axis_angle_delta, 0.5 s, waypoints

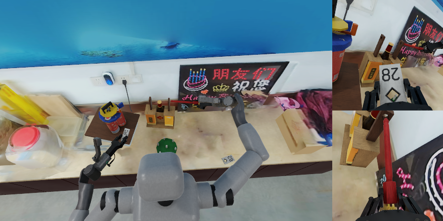R 609 -242 276, 45 68 -59, 86 -13 50, 24. L 369 247 291, 83 -56 -6, -47 -75 48, 47. Camera -85 -13 1249, 55 -1 -83, -5 -100 -2

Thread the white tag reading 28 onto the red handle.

right position: 0.0 0.0 0.0; rotation: -0.92 -0.37 0.10 0.1; gripper: 0.0
left position: 6.2 -9.6 5.6; rotation: -0.78 -0.21 -0.59 17.8; gripper: 0.3
